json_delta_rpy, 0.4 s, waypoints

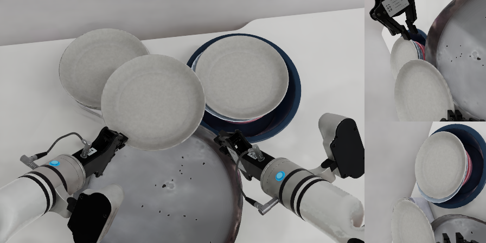R 366 -45 213, 60 38 -71, -61 -37 -71, 14. L 403 127 195, 50 -49 -71, -52 49 -70, 3. Camera 167 54 939, 32 -5 -95, -14 -99 0

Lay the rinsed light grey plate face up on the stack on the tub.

{"right": {"position": {"x": 15.4, "y": -49.0, "z": -10.3}, "rotation": {"roll": -1.6, "pitch": -0.7, "yaw": 1.6}, "grip": 0.24}, "left": {"position": {"x": 33.1, "y": 21.5, "z": -5.6}, "rotation": {"roll": 0.7, "pitch": 0.4, "yaw": 0.6}, "grip": 0.00}}
